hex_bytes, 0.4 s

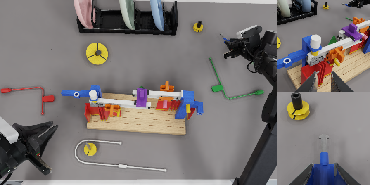R 393 797 594, -37 54 76, 90 1 43, 21. L -180 579 174, 60 38 70, 78 -11 -61, 12. Camera 853, 4 91 42, 100 -4 0

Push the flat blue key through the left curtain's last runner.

7F6800803800800800FFF800800800800800800E04
